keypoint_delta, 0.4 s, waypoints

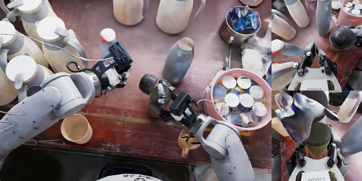R 95 738 248, -78 12 62, 62 0 78, 74. L -2 667 316, 68 49 54, 56 12 -82, 0. Camera 874, 3 94 34, 100 -3 0

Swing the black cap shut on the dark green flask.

R500500500526502532475501469 L508502496502497500502497500
